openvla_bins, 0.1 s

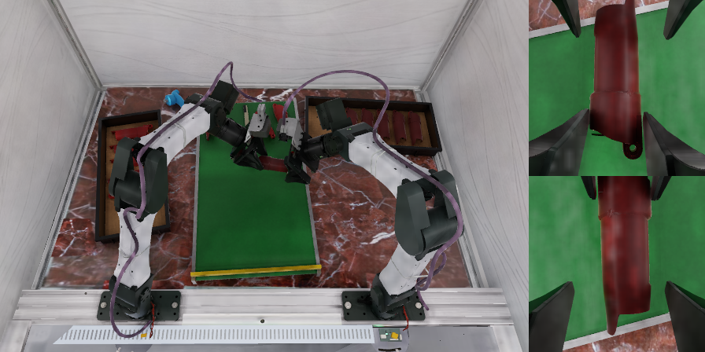R 70 -26 982, -75 20 63, 21 -83 51, 73. L -6 -47 988, 83 45 32, -23 81 -53, 41. Camera 952, 1 -51 -86

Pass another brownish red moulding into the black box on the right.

129 127 129 123 130 129 174 128 128 128 128 128 128 46
